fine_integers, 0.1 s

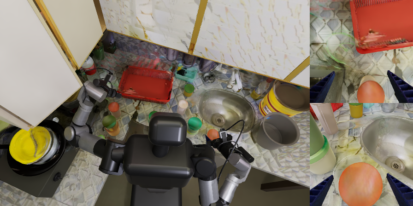R 226 -365 78, 79 29 -54, 35 -94 0, 103. L 437 326 198, 54 -12 -83, -26 -97 -2, 103. Camera -193 20 1269, 47 1 -88, 5 -100 1
22568,-36451,7831,-25748,-4584,-14122,10340,43745,32603,19798,29308,-3901,8857,10340

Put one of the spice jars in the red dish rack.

22555,-36548,7306,-25794,-4552,-14120,10340,43745,32603,19798,29308,-3901,8857,10340
